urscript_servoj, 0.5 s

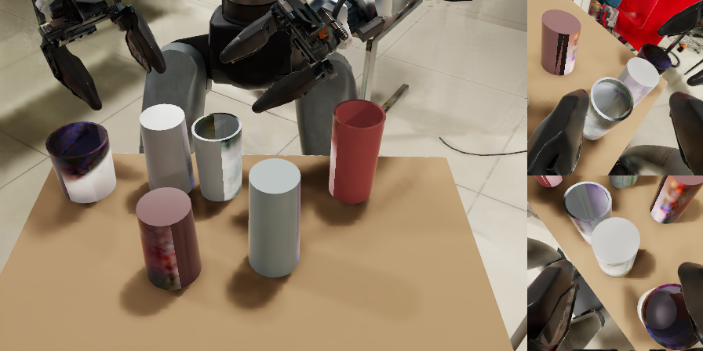R joints -5 -53 12 -18 34 46 32, 275 -168 55, 48 47 -74, 71 -71 1, 74. L joints -29 32 -37 0 -49 37 -23, 296 -35 69, 31 -86 -41, -80 -47 38, 60. Camera 806 -57 374, -75 5 -66, 8 100 -1
servoj([-0.0854, -0.9259, 0.2178, -0.3097, 0.5861, 0.8093, 0.5529]) # right
rq_move(4) # right
servoj([-0.5095, 0.5629, -0.6436, 0.0069, -0.8601, 0.6526, -0.4002]) # left
rq_move(52) # left

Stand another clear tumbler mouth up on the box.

servoj([-0.2043, -0.9263, 0.3186, -0.2701, 0.5476, 0.8309, 0.6138]) # right
rq_move(3) # right
servoj([-0.4417, 0.5894, -0.5759, 0.0595, -0.9197, 0.5809, -0.5020]) # left
rq_move(51) # left
